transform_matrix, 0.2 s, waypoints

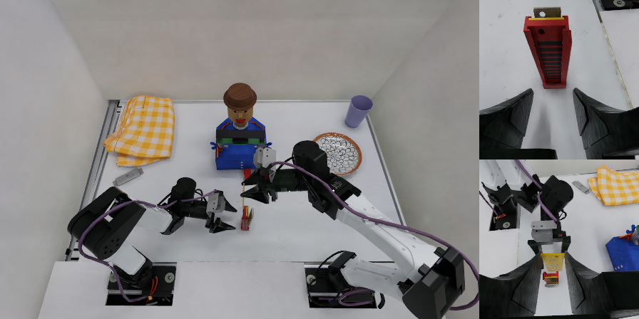R 189 -13 260, 7 97 -24, 100 -7 0, 30. L 179 24 54, -5 -97 -25, -100 5 0, 58. Camera -139 -17 935, 53 2 -85, 1 -100 -2
right matrix: 0.019 0.998 0.068 0.189 0.237 -0.070 0.969 -0.013 0.971 -0.003 -0.238 0.260; gripper: 0.030
left matrix: -0.018 -0.999 -0.050 0.179 -0.253 0.053 -0.966 0.024 0.967 -0.005 -0.254 0.054; gripper: 0.058

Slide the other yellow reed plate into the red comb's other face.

right matrix: 0.016 0.999 0.049 0.184 0.233 -0.051 0.971 -0.011 0.972 -0.004 -0.233 0.252; gripper: 0.000
left matrix: -0.020 -0.999 -0.050 0.179 -0.252 0.053 -0.966 0.024 0.968 -0.006 -0.253 0.054
